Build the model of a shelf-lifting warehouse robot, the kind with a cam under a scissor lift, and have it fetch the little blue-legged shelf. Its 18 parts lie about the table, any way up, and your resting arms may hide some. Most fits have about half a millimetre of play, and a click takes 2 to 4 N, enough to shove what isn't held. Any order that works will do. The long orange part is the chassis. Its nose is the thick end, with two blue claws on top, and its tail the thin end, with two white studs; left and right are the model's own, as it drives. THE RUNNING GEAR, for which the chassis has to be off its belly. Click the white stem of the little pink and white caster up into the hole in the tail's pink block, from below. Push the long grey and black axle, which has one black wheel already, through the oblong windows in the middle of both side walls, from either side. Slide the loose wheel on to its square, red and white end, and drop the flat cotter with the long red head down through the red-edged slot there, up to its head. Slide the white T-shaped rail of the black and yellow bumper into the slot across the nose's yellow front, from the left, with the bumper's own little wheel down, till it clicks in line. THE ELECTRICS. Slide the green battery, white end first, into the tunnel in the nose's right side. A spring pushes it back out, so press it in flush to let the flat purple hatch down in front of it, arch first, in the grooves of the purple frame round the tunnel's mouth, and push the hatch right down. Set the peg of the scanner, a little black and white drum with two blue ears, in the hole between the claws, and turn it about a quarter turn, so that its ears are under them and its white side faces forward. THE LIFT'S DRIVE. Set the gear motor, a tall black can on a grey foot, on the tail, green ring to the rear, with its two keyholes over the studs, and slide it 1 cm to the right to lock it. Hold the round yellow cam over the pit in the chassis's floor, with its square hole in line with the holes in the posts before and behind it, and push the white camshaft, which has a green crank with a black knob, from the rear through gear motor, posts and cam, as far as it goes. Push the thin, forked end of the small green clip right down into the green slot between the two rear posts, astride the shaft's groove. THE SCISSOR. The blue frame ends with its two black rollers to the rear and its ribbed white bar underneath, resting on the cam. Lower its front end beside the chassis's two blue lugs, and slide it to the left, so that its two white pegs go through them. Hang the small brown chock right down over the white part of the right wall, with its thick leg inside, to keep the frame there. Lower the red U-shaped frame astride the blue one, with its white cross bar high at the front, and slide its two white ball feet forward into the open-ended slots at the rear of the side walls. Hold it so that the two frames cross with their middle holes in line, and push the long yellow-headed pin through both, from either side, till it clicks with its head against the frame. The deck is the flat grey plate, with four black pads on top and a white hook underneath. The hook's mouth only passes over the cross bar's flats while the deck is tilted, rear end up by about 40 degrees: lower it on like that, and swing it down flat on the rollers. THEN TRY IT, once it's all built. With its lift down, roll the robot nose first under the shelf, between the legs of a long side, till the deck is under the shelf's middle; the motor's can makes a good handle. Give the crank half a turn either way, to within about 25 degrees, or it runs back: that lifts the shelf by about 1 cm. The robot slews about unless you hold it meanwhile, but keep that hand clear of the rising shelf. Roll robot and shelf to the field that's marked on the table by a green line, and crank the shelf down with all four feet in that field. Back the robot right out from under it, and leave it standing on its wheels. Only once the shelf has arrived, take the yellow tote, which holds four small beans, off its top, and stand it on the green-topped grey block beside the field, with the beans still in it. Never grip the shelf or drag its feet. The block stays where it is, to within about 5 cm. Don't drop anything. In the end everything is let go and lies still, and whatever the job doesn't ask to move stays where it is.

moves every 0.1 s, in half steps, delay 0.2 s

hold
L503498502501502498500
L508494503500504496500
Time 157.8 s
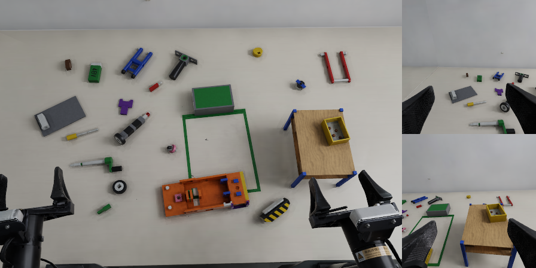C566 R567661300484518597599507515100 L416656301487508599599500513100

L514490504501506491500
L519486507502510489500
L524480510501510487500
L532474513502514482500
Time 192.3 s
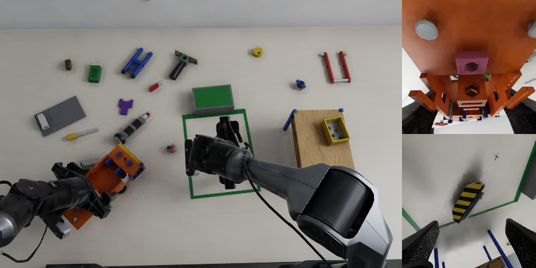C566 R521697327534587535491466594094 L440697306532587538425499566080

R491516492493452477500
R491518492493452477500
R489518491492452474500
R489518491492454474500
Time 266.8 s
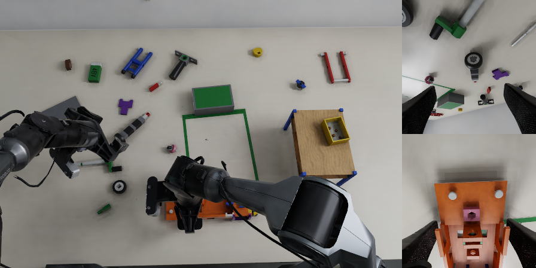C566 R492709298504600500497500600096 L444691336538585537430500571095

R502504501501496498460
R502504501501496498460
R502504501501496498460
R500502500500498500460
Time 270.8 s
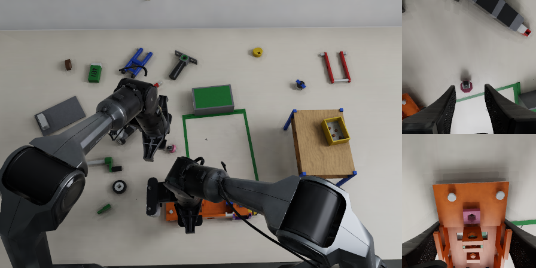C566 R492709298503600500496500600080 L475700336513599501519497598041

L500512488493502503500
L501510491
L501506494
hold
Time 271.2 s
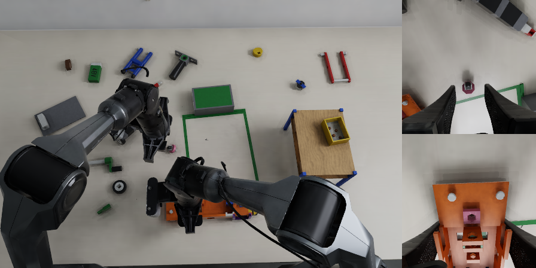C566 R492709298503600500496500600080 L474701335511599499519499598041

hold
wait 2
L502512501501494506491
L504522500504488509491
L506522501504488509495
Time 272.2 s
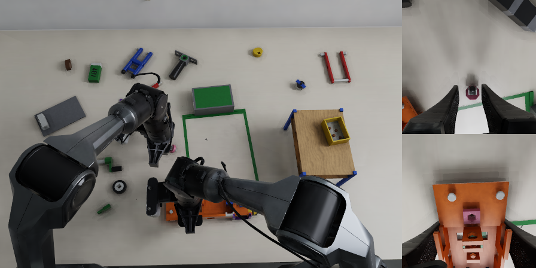C566 R492709298503600500496500600080 L475705334506600498515501599032

L501520503
L500520500
L501520498
L501516498
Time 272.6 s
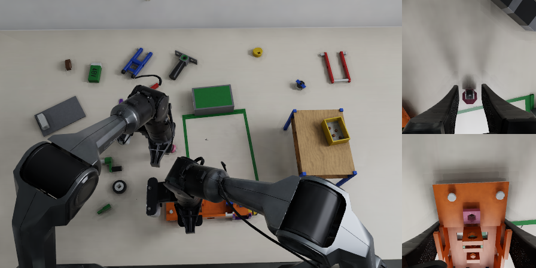C566 R492709298503600500496500600080 L476707334506600499515500599032

L501512498
L501508498501500498469
L498506499501500498469
L498506499501500498483
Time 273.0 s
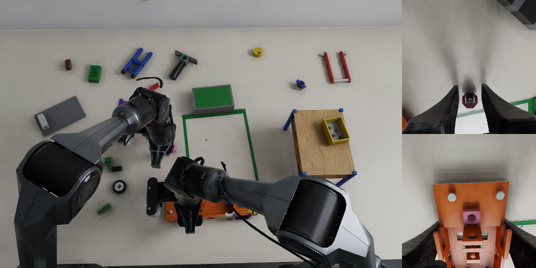C566 R492709298503600500496500600080 L476709334506600499515500599025

L498504499501500498490
L498504499500500500490
L499504497500500500490
L499504497
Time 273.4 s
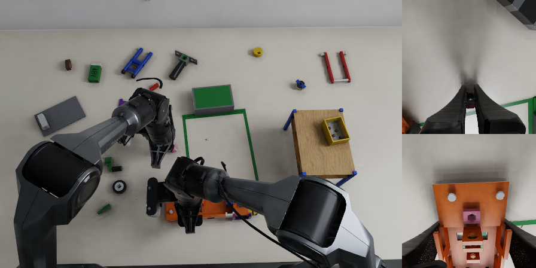C566 R492709298503600500496500600080 L476709334506600500515499599012

L498504499
L498504499
L498504499
L498504499
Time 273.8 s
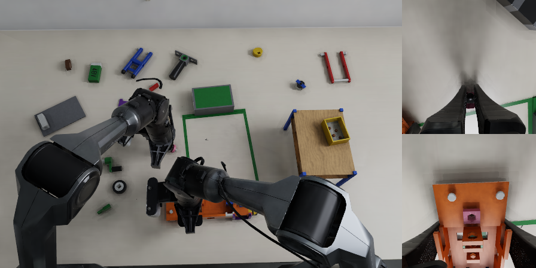C566 R492709298503600500496500600080 L476709335506600500515499599012

L499504497
L499504497
L499504497
L498496499
L497488498
L488474509506494494490
L477462519514490490490
R500492500 L461452532527486484490
R500482500 L451444545537482478490
R494462501498510503490 L448446546539480479490
R490444505495520509490 L449448541538480481490
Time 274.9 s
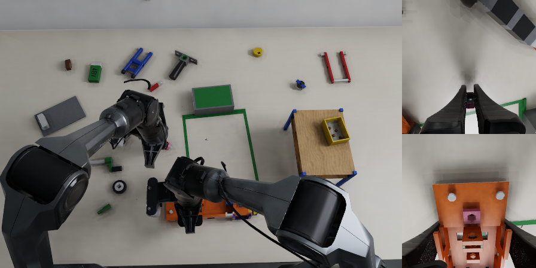C566 R492709298503600500496500600080 L471706336510599508510491599012

R482422510491534515490 L456452534532484487490
R475404513489542521490 L462456528528486489490
R474396512485546524490 L477466521519492493490
R475394510485546524490 L491474515511494493490
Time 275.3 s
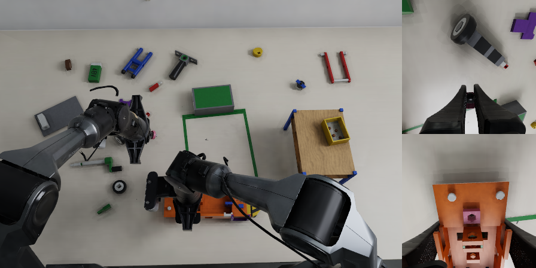C566 R491705299500600497505503600080 L462700341517595526499474596012

R477400507484546523490 L498480511508498495490
R480404506482546522490 L502482508
R481414505477546521490 L500482507
R483420504476546520490 L501480510
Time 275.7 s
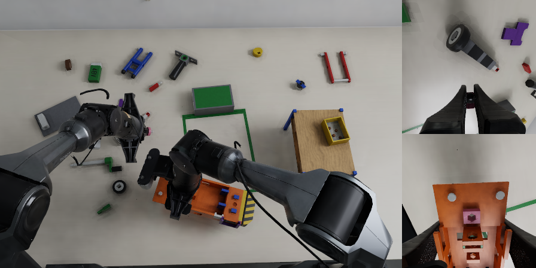C566 R487694301487599492528512595080 L460699342518593531496469595012

R483428504474544519490 L500484507
R483432504474544519490 L501490506
R485438505474544519490 L501494506
R485442505472544518490 L502496504
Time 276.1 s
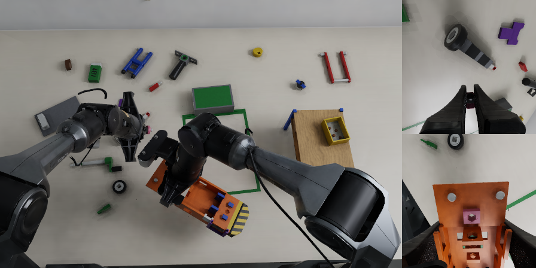C566 R485687303476596484548526584080 L460698342518593533496468595012

R487446506472542515490 L501496503
R486450508472542515490
R485452509470542514490
R486454510469542516490
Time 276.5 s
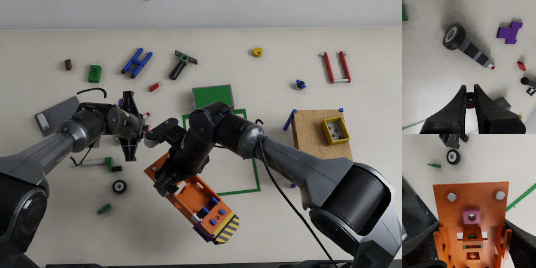C566 R484683305465591479563540567080 L460697343519593533495467594011

R485456512467542515490
R487458513467542515490
R487460513466542514490
R488458516466540514490
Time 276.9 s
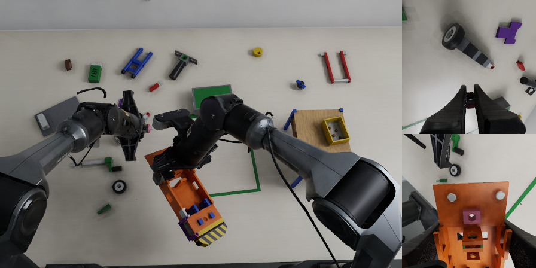C566 R482680309454585476573552544080 L460697343519592533495467594011

R488458519464540516490
R488456519466540517490
R490454520466540517490
R489452521466540517490
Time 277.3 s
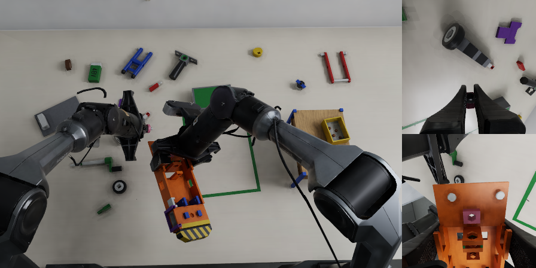C566 R481679313444579474577561519080 L460697343519592533495467594011

R490452527463540517490
R491450530463540517490
R493450534465540518490
R493448534465538518490
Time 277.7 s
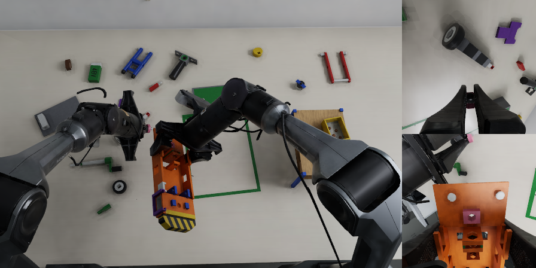C566 R481676318434571476574567492080 L460697343519592533495467594011

R495446535464538520490
R496444537463538522490
R499442539465538523490
R501442540465536523490
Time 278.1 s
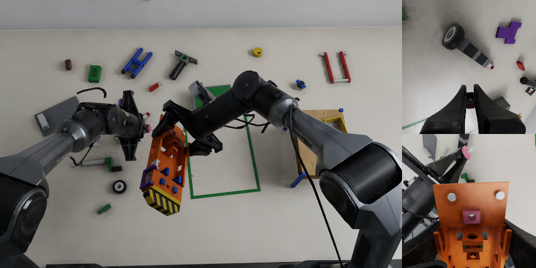C566 R481673324424562480565568466080 L460697343519592533495467594011

R504442543465536523490
R506442544465536526490
R508440547465534526490
R510438549465534526490
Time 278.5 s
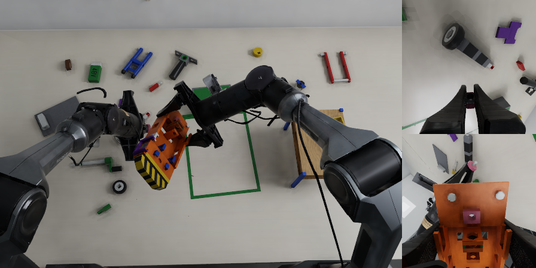C566 R482670332416553487550565442080 L460697343519592533495467594011

R513436548467534527490
R512434545469530528490
R508440533476522523490
R506444525480518521490
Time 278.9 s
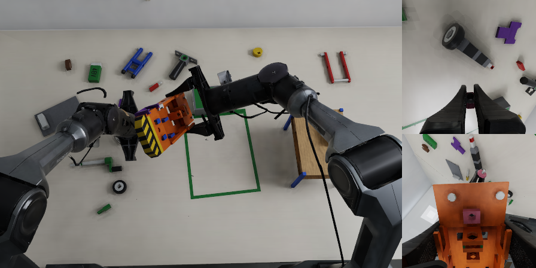C566 R485667341410544497531557424080 L460697343519592533495467594011

R505446519483514520490
R504446517486512519490
R505450515488510519490
R500452507491506515490
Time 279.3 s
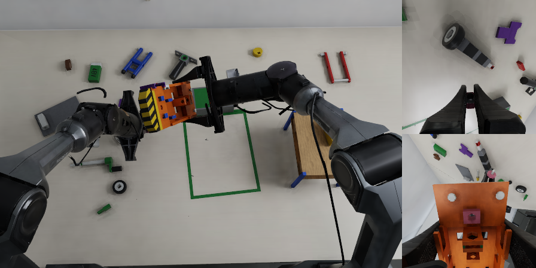C566 R487665346408539503518551416080 L460697343519592533495467594011

R500452507491506515490
R500452507491506515490
R502450508491506518490
R504450509491506518490
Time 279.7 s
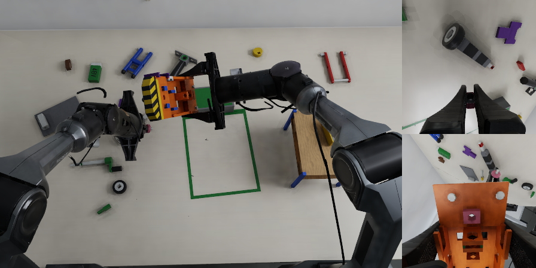C566 R489664348407536506512547413080 L460697343519592533495467594011

R500452504493504515490
R497454498496500514490
R494454494497498512490
R494454494500498512490
